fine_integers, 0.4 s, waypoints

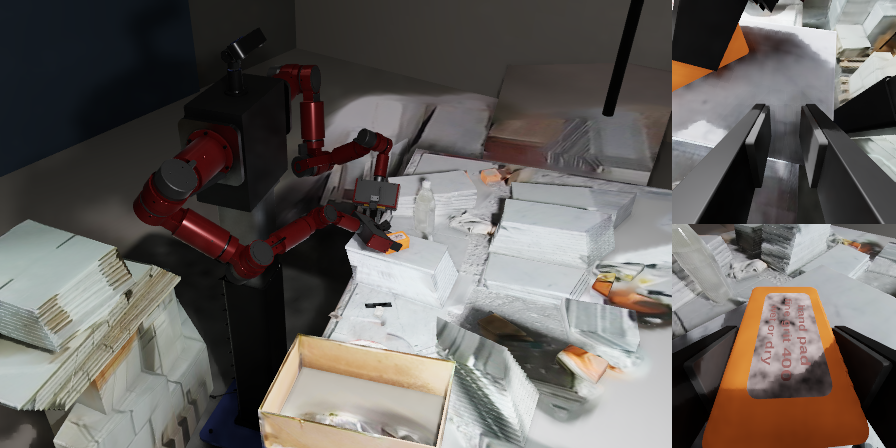R 477 70 154, 58 56 -59, 69 -72 0, 59. L 384 149 147, 6 -67 -74, -100 -9 0, 22. Camera 869 -1536 1344, -28 78 -56, 94 34 0
47734,7023,15448,-23524,-9424,-11910,5908,38411,14942,14663,18857,-17175,7214,2168

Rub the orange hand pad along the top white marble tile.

49778,6694,15406,-23559,-9443,-11899,5703,38411,14942,14663,18857,-17175,7214,2221
